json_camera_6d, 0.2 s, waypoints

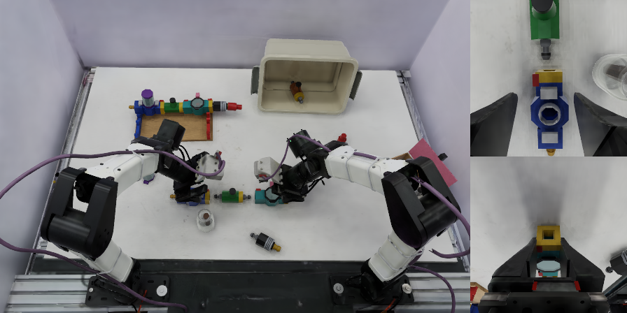R 140 109 1018, -51 44 74, -1 86 -52, 30. L -97 90 992, 64 40 66, 0 86 -52, 58. Camera 954, 1 -52 -85
{"right": {"position": [0.140, 0.109, 1.018], "rotation": [0.863, 0.271, 0.427, -0.012, 0.855, -0.518], "gripper": 0.030}, "left": {"position": [-0.097, 0.090, 0.992], "rotation": [0.771, -0.327, -0.546, -0.003, 0.856, -0.517], "gripper": 0.058}}

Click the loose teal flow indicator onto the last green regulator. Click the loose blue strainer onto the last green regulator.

{"right": {"position": [0.140, 0.109, 1.018], "rotation": [0.859, 0.276, 0.431, -0.012, 0.853, -0.522], "gripper": 0.000}, "left": {"position": [-0.139, 0.079, 0.970], "rotation": [0.588, -0.419, -0.692, -0.020, 0.848, -0.530], "gripper": 0.058}}
